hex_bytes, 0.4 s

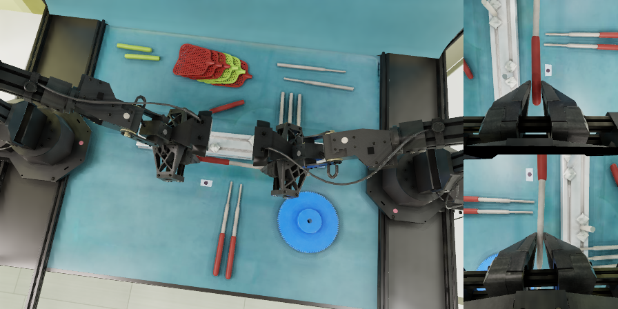R 87 757 198, -48 87 6, 10 -1 99, 8. L -68 751 220, 49 87 -7, -13 0 -99, 10. Camera 897, 1 96 29, 100 -1 0

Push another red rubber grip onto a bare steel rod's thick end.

7A08037C07F586B7F4FFF79A7FE7BA81485D80CFFF
